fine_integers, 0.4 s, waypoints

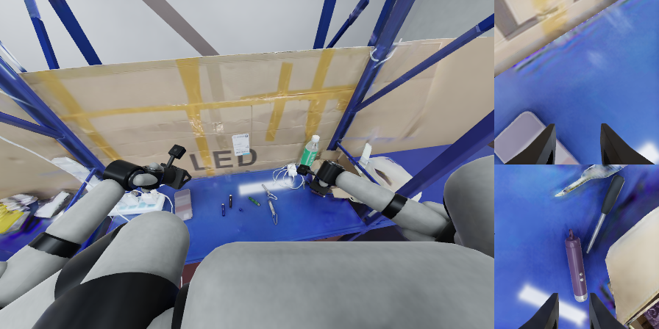R 479 -254 71, 28 -16 -95, 73 -60 32, 18. L 460 307 175, 58 -28 -77, -42 -91 1, 26. Base. Camera 66 62 652, 70 1 -72, 0 -100 -1
47888,-25357,7092,25792,12295,2684,1801,45990,30742,17501,27509,-6057,9977,2650,0,0,0

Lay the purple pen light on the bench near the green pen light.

47973,-25512,6599,25938,12053,2660,1900,45978,30727,17481,27506,-6056,9969,2594,-1,-15,-1
